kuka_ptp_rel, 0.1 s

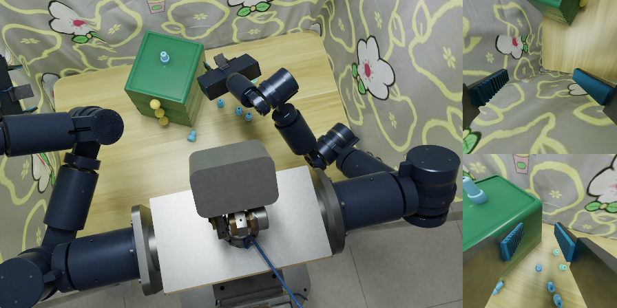R joints 137 -107 -116 -89 -5 86 15, 511 -41 246, 77 24 -59, 29 -96 -1, 43. L joints -12 117 44 112 80 -129 -16, 417 412 461, 56 -3 -83, -83 1 -56, 92. Camera -36 22 1227, 25 -5 -97, -21 -98 0

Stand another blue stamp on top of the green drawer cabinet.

R: PTP_REL {A1 -5.39, A2 3.03, A3 -4.23, A4 -0.34, A5 -1.87, A6 -4.94, A7 4.40}
R: GRIP(41.6)
